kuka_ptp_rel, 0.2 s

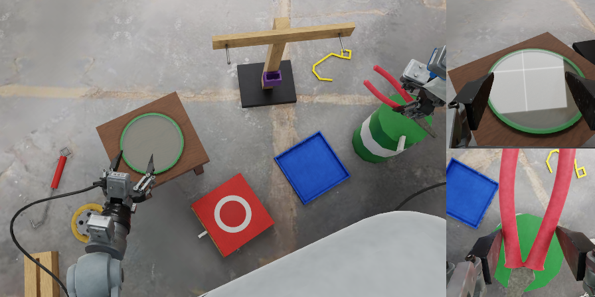R joints -136 26 81 117 26 -41 -39, 272 -461 310, 28 8 -96, 62 -77 12, 54. L joints 91 -65 -22 -107 -12 9 16, 406 121 243, 77 -48 -42, -52 -85 2, 70. Camera 123 30 1200, 22 -10 -97, -40 -92 0

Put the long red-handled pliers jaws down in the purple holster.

R: PTP_REL {A1 -2.01, A2 2.03, A3 1.08, A4 3.11, A5 6.14, A6 -0.02, A7 8.09}
R: GRIP(13.4)
L: PTP_REL {A1 -5.86, A2 0.09, A3 2.25, A4 5.05, A5 -0.22, A6 -2.73, A7 3.98}
